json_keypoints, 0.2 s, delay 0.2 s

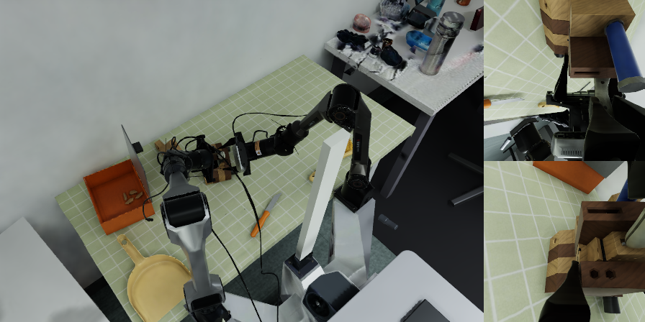R 347 -37 91, 64 56 -52, 75 -33 57, 64. L 318 7 164, 14 -77 -63, 75 -33 57, 18. Camera -321 443 1147, 47 -39 -79, -64 -77 0
{"right": {"points": [269.5, -103.8, 153.8, 315.3, -22.8, 67.2, 378.2, -50.5, 115.2]}, "left": {"points": [301.1, 99.4, 238.6, 331.9, 0.9, 174.4, 303.2, 13.6, 152.6]}}

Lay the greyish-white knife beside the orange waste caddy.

{"right": {"points": [269.5, -103.8, 153.9, 319.6, -24.6, 70.7, 374.0, -48.7, 112.2]}, "left": {"points": [266.9, 116.0, 293.5, 293.1, 18.9, 226.5, 271.7, 28.3, 210.5]}}
